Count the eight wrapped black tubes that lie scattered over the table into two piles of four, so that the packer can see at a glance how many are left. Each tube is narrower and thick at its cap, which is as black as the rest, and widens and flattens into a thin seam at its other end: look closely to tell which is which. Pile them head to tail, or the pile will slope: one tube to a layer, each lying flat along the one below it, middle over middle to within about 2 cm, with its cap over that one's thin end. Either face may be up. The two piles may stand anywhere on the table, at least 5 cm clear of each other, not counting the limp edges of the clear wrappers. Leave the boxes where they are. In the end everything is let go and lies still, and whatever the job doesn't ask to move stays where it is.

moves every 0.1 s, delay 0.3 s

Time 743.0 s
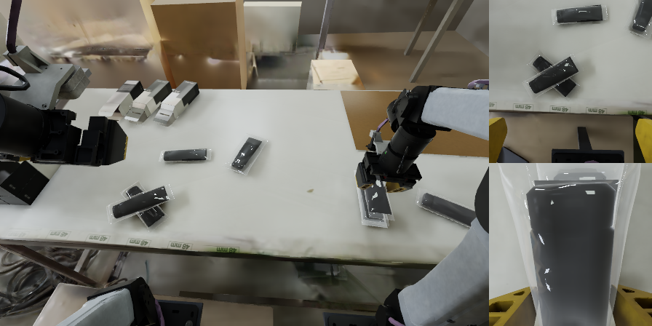C550 R577623329497600494599502483050 L438562310498587549600505495094

R503493501502501498500
R502497500
hold
hold
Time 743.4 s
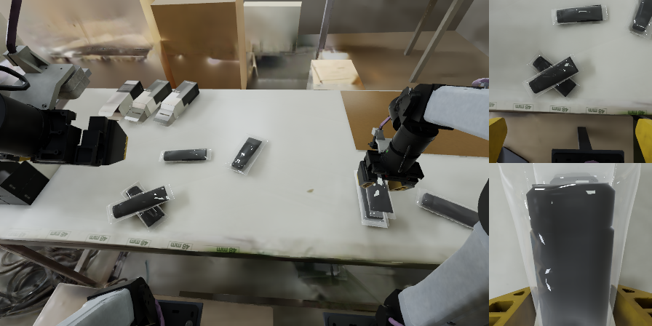C550 R578621330499600497598500482050 L438562310498587549600505495094

hold
R500503500
R500507500
R499510500
R499512500
R500511501
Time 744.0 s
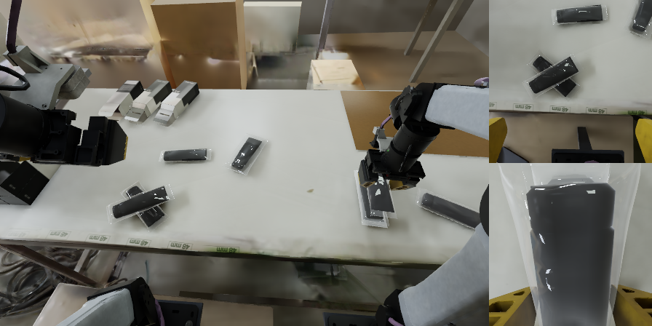C550 R578621330500600497598499481050 L438562310498587549600505495094

R500510501
R500508501499500500523
R500508501499500500523
R500497500499500500515
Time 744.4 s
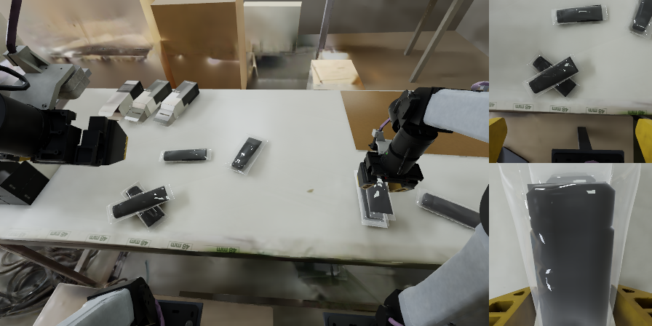C550 R578622330500600498598499481050 L438562310498587549600505495094

R500488500
R505469498499502501500
R511452498499505501500
R528456494500524500500
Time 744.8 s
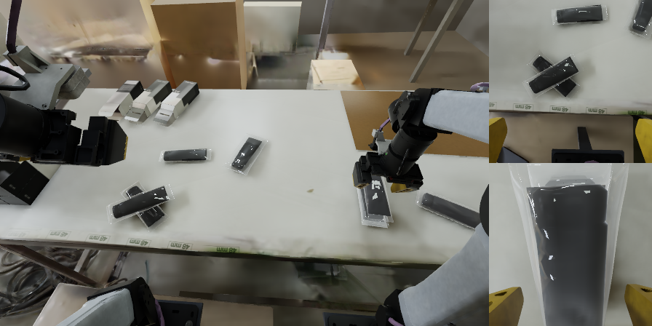C550 R578623330500600498598499481071 L438562310498587549600505495094

R543470485498542501500
R548488478496557503500
R546497479496563503500
R543501485497566503500
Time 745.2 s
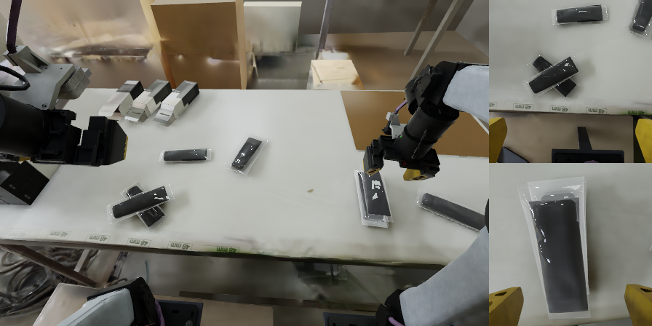C550 R584611331501600501595499470071 L438562310498587549600505495094

R543504489498567503500
R545505490498568503500
R545505490498569503500
R543506491498568503500
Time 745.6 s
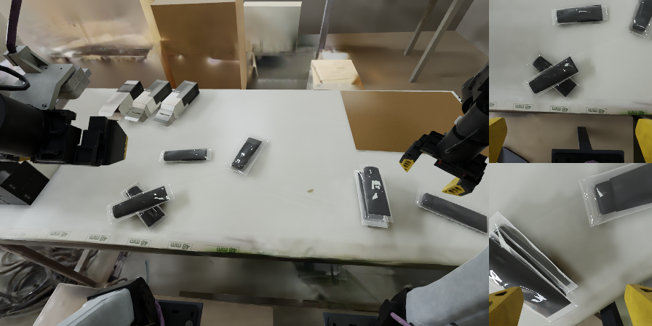C550 R601608324500600500560500420071 L438562310498587549600505495094

R542509491498567503500
R537517491498558503500
R534523491498550503500
R524526495499534502500
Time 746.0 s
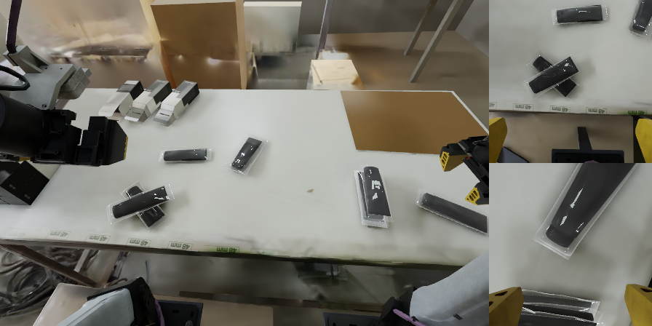C550 R618608319499600501496501400071 L438562310498587549600505495094

R518526500500522501500
R510519503500512500500
R504516502499506501500
R502514500498503502500
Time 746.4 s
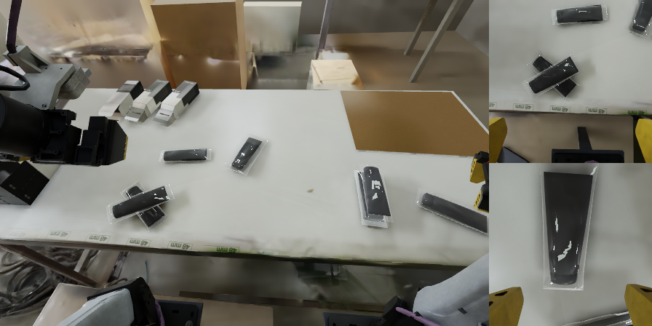C550 R627613314497600501451499413071 L438562310498587549600505495094

R501513499498502503500
R500513498498501503500
R500513498498501503500
R500511498498501502500
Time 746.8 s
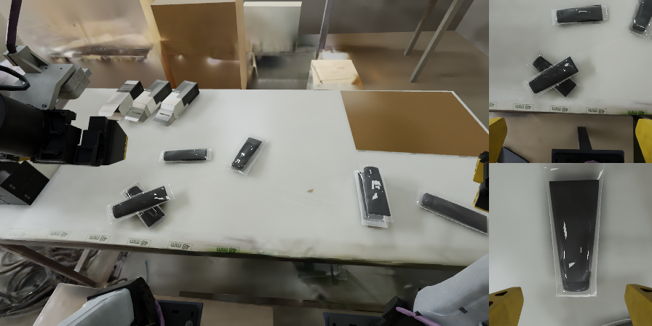C550 R629614315499600503446502416071 L438562310498587549600505495094

R500506499
R500502500
hold
hold
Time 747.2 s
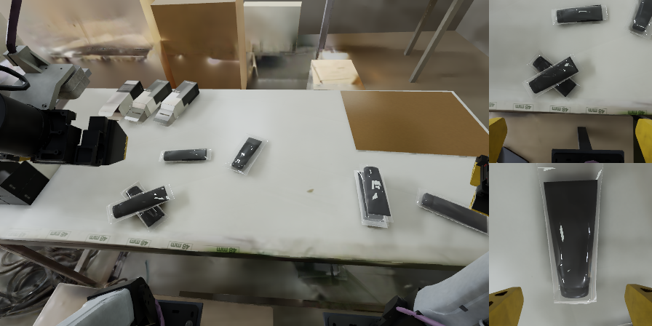C550 R629617315497600501445499417071 L438562310498587549600505495094

R501512499
R502523499
R502536499
R503542501
R504535504
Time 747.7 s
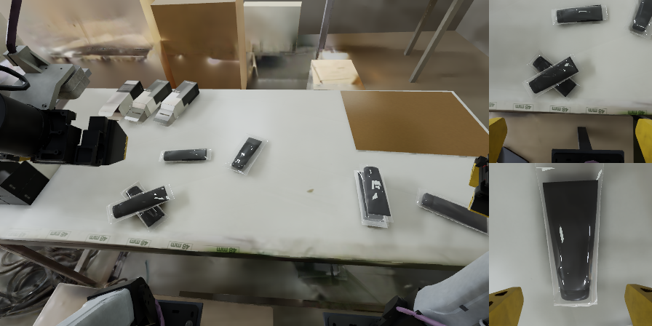C550 R629619314497600500444499417071 L438562310498587549600505495094

R505526505503498498500
R507513506503498497500
R506507505503499498500
R504504504
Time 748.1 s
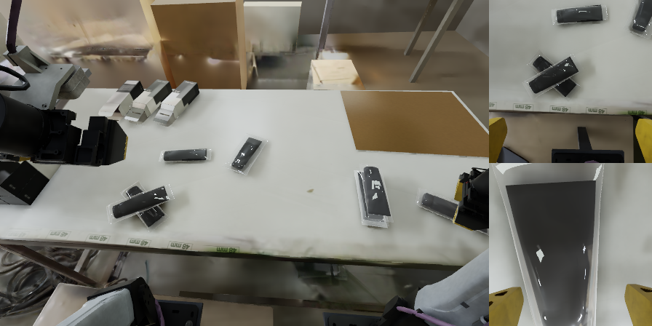C550 R628631313494600498444495417071 L438562310498587549600505495094

R501503502
R500502501500498500495
R499502501500498500495
R499502501500498500490
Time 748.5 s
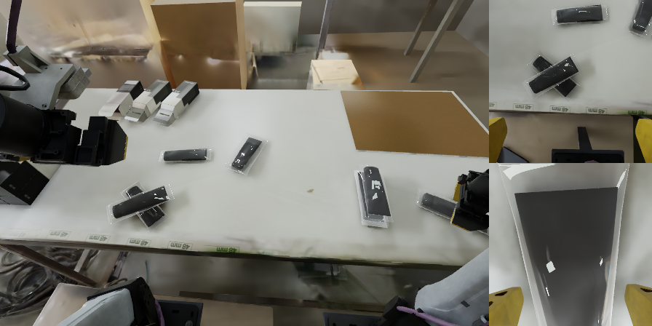C550 R629634314497600501444499417071 L438562310498587549600505495094

R499501500500498500490
R498501500500498500490
R498501500500498501490
R499500501500499500490
